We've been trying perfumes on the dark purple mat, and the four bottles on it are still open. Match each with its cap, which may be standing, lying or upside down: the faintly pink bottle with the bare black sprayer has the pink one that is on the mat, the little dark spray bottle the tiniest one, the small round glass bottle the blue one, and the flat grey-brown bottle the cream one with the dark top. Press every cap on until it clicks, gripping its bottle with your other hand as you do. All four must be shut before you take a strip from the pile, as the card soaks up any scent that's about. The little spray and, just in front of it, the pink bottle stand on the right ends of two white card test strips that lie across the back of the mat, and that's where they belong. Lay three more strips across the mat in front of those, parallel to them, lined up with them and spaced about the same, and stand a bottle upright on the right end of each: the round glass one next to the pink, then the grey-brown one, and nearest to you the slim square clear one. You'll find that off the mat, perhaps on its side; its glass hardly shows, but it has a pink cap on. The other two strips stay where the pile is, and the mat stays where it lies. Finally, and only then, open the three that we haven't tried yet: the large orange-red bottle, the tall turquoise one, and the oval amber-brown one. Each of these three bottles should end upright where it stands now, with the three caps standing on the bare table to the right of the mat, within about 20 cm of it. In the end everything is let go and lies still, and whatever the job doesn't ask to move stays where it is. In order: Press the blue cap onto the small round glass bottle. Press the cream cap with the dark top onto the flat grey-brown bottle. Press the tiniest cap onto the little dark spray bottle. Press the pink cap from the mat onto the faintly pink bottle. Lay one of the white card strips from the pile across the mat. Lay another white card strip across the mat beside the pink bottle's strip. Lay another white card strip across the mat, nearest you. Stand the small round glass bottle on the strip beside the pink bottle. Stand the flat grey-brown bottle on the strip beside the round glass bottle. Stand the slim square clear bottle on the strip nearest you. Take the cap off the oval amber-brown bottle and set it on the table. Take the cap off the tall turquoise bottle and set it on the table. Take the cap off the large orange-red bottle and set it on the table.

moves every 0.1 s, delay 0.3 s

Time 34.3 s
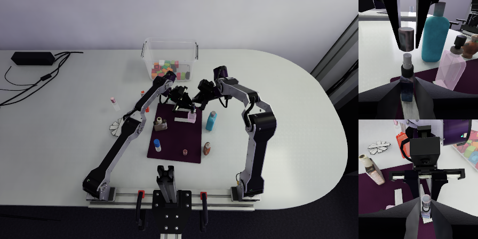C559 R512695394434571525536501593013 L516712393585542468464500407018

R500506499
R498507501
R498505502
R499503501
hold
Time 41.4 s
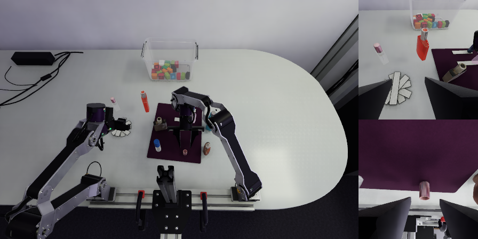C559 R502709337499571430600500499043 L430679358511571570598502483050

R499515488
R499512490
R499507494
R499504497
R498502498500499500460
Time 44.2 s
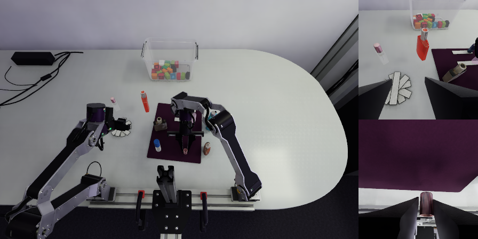C559 R502711332499571429600500499019 L430679359512570570598501482049

R498497500529495505490 L543509515500526497500
R498495499531494506490 L548509517500528497500
R498494498531493506490 L549509518500529497500
R498495498531493506490 L549510518500529497500
R498495498531493506490 L548511518500529496500
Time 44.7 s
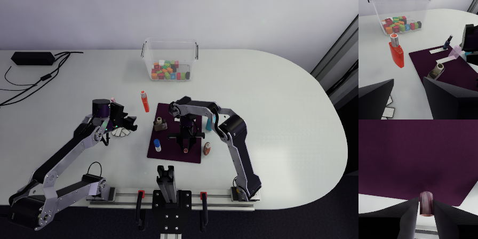C559 R502713333498591458600504504019 L445680363538567564587497450045

R498496497531494506490 L549511519500529496500
R498496496531494506490 L549512519500529497500
R498496495530493506490 L550512519500529497500
R498497495530493506490 L550512519500529497500
R498497496530493506490 L550513519500529497500
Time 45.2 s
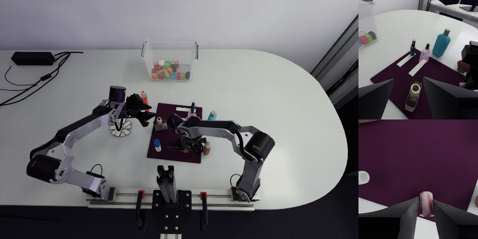C559 R502712335492599510598506516019 L469682371570561538551496414045

R498499495528493505490 L548516518500529497500
R499500494527493505490 L546519518500529496500
R499504493521494503490 L539528516499530496500
R501507493515495501490 L533536514499530497500
R501515495507497500490 L523542510498526498500
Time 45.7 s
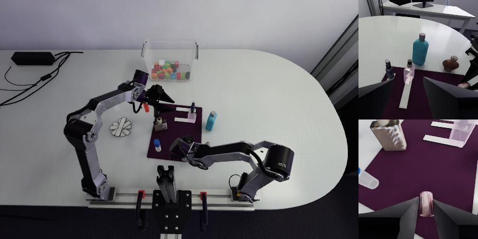C559 R501710336481579558596503527019 L492685378583555500501499400045

R501522496502498499490 L517544507499524497500
R503522498 L511537505498517498500
R503519499 L507530504498511499500
R503512499 L504518503498504500500
R502507499 L502509501
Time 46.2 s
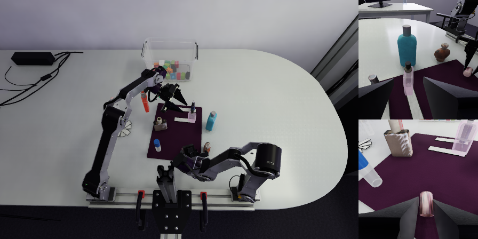C559 R500713335475567570595502532019 L503697381578552465458502409045

R501503500
hold
hold
R500501500500500500519
R500501500500500500519
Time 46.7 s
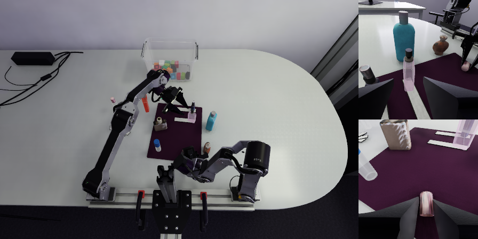C559 R501717335476567570595500532019 L504703382576551459452500412045

R500501500500500500516
hold
hold
hold
hold
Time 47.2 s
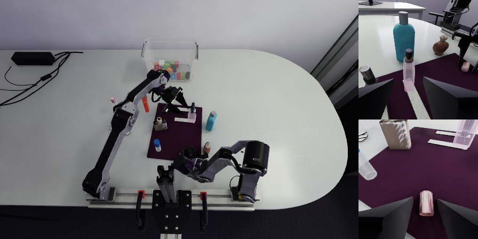C559 R501717335476567570595500532036 L504703382576551459452500412045

R501489499
R501478497
R499459496499500500507
R497444495497500501507
R493446498488500501500
R491456499480501500500
R495470508476503496500
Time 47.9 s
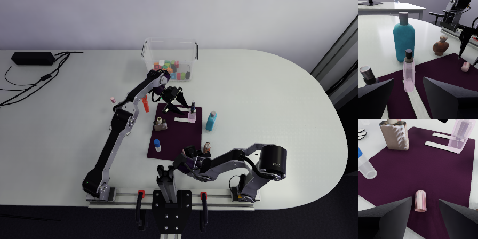C559 R504711333481571568594494533041 L505703382576551459452500412045

R497480513474503494500
R499499513472503491500
R501514509471503489500
R503524505470503488500
R504527503470502487500
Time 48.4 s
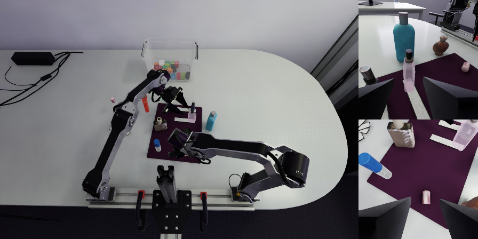C559 R501697332486592536594500535043 L505703382576551459452500412045

R504525503472502489500
R503524503475502490500
R503518502482502492500
R502513502488502494500
R501506500494501497500
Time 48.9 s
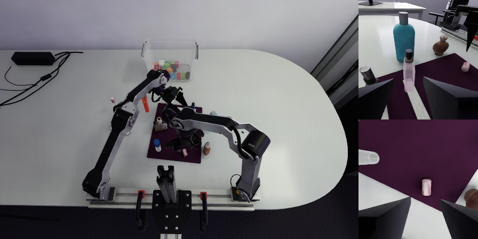C559 R502705333503599490594501535043 L505703382576551459452500412045

R500502501
hold
hold
hold
hold
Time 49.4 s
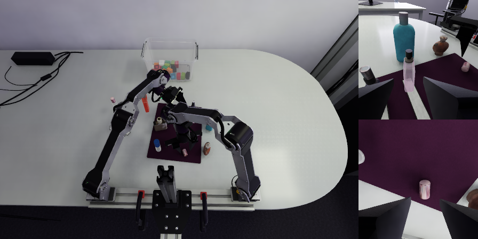C559 R502710333509597477594499534043 L505703382576551459452500412045

hold
hold
hold
hold
R500507501 L506504497500499500500
